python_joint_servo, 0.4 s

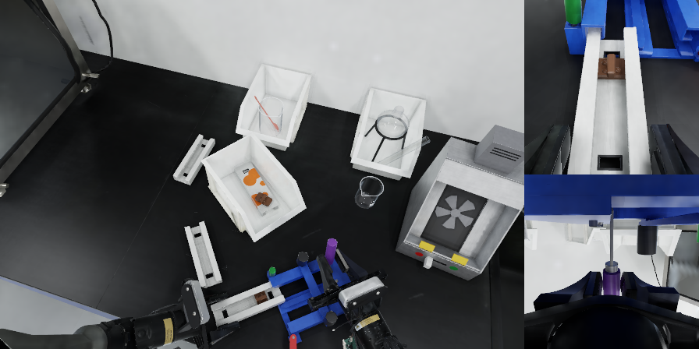R joints 17 119 -47 -24 -64 12, 437 -72 105, 76 64 -8, -64 77 0, 18. L joints -16 104 -22 42 -48 -13, 291 103 26, 54 -66 -52, -77 -64 1, 47. Camera 171 -8 790, 51 16 -84, 30 -95 1
right.servo_j([0.293, 2.084, -0.815, -0.427, -1.119, 0.205])
right.gripper.move(0.018)
left.servo_j([-0.281, 1.820, -0.378, 0.738, -0.840, -0.235])
left.gripper.move(0.047)

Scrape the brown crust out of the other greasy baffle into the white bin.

right.servo_j([0.290, 2.085, -0.819, -0.427, -1.119, 0.206])
right.gripper.move(0.000)
left.servo_j([-0.207, 1.791, -0.318, 0.811, -0.859, -0.219])
left.gripper.move(0.004)
